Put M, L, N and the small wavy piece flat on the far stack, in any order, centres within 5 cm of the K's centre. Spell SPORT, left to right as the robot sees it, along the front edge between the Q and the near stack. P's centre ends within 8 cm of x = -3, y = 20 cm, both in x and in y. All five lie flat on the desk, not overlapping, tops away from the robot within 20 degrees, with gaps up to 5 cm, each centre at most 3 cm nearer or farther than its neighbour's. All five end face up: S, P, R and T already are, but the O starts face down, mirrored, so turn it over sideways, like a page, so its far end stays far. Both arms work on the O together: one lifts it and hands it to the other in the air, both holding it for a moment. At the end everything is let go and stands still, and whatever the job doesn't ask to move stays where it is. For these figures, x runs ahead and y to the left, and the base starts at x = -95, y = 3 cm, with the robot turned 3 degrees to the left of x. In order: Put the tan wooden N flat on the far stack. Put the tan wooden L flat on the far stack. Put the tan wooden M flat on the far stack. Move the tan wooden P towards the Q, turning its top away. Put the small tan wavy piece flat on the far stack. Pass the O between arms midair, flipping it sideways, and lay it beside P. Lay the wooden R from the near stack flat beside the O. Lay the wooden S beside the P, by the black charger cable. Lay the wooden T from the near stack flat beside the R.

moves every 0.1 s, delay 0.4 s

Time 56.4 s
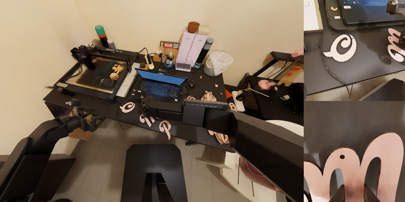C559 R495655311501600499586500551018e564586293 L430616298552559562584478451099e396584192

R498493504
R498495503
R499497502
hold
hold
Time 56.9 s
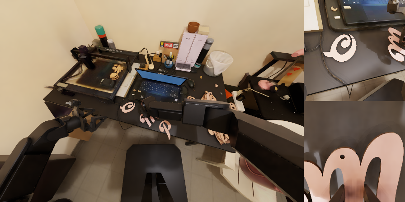C559 R495654311501600500586500552018e564585294 L430616298552559562584478451099e396584192

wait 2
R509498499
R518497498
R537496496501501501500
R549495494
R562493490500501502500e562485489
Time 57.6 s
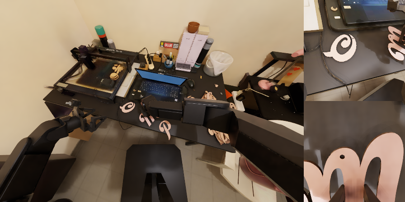C559 R495653311500600501585500552018e566584294 L430616298552559562584478451099e396584192

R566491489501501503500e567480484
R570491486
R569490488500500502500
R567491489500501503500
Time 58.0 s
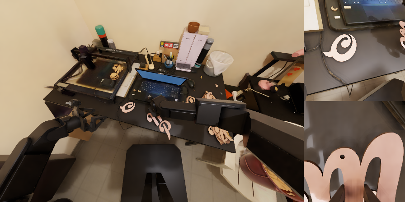C559 R511652311499600503586499552018e581582292 L430616298552559562584478451099e396584192

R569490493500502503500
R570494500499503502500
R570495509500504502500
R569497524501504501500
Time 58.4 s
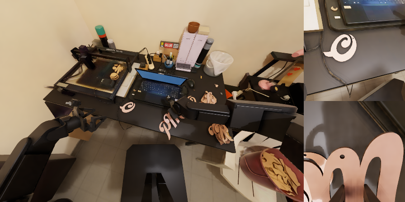C559 R539648309497600506585499553018e607572284 L430616298552559562584478451099e396584192

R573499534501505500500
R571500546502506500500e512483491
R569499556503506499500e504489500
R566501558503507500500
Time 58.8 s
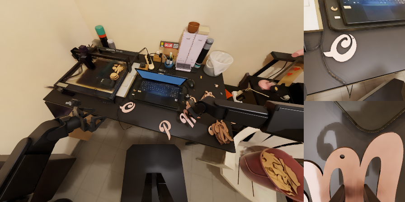C559 R565646309492600505584504555018e626560272 L430616298552559562584478451099e396584192

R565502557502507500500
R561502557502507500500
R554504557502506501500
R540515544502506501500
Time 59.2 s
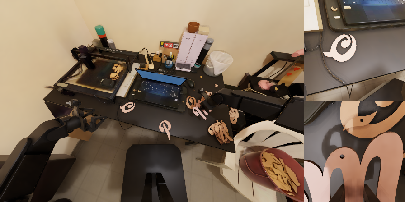C559 R589646323489599506583506555018e630553270 L430616298552559562584478451099e396584192

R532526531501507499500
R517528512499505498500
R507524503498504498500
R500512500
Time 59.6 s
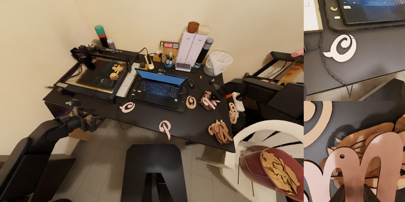C559 R610647343487599509584506554018e625552278 L430616298552559562584478451099e396584192

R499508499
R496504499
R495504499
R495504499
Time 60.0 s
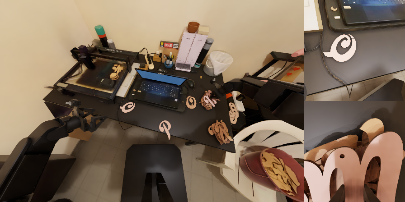C559 R616654349488599511587505550018e617556286 L430616298552559562584478451099e396584192

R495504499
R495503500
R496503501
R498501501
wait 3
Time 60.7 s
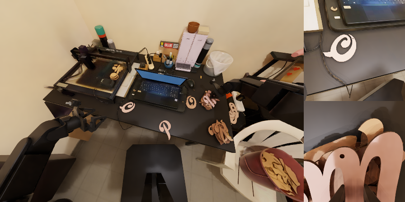C559 R616655349489599511587505549018e615557287 L430616298552559562584478451099e396584192

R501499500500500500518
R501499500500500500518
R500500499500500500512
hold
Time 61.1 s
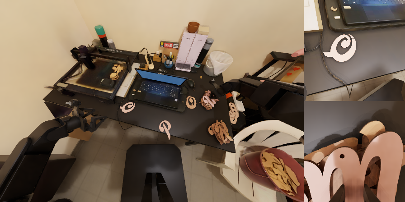C559 R616655349489599510587505549018e615557287 L430616298552559562584478451099e396584192

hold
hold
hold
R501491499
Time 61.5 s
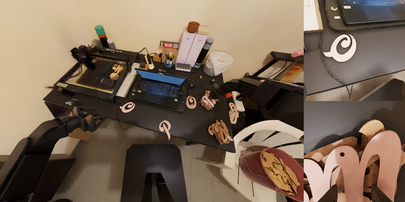C559 R616655349489599510587505549034e615557287 L430616298552559562584478451099e396584192

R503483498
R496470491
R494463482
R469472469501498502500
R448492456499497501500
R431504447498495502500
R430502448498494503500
